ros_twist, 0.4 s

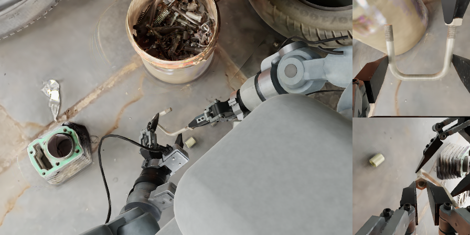R 210 -92 122, 29 70 -65, 32 57 75, 14. L 249 -48 109, 47 -69 -55, -84 -16 -52, 74. Camera 95 66 1445, 12 -10 -99, -67 -75 0

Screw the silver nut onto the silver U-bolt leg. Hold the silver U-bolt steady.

right_twist: {linear: {x: 0.002, y: 0.006, z: -0.007}, angular: {x: 0.00, y: 0.00, z: 0.00}}
right_gripper: {position: 0.000}
left_twist: {linear: {x: 0.000, y: -0.002, z: 0.002}, angular: {x: 0.00, y: 0.00, z: 0.00}}
left_gripper: {position: 0.033}
